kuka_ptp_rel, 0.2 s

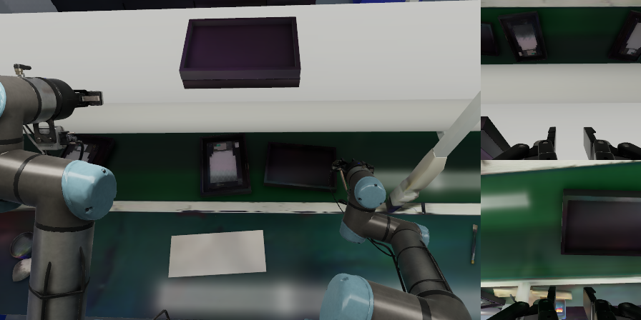R joints 73 -85 127 -180 -81 -8, 614 -312 240, 74 -6 -67, 9 100 0, 34. L joints 78 -104 66 -96 -82 -8, 486 378 715, 70 1 -71, 0 100 0, 35. Camera 2 3 1223, 53 6 -84, 3 -100 -5

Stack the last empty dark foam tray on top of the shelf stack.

R: PTP_REL {A1 0.59, A2 7.30, A3 -2.51, A4 -4.96, A5 -0.72, A6 0.66}
R: GRIP(33.8)
L: PTP_REL {A1 -0.06, A2 0.02, A3 0.00, A4 -0.02, A5 0.04, A6 -0.04}
L: GRIP(34.2)
